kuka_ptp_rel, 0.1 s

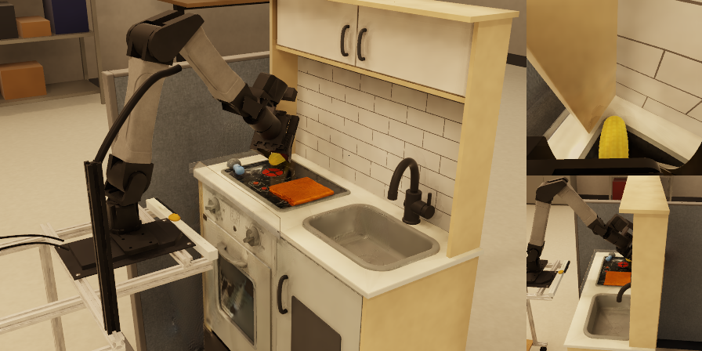R joints 9 107 56 12 -17 -13, 444 115 20, 68 42 -60, 52 -86 -1, 52. Camera -341 -1091 560, 48 79 -38, 85 -53 -1

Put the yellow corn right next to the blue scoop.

PTP_REL {A1 -0.06, A2 0.01, A3 -0.02, A4 -0.01, A5 -0.03, A6 -0.02}
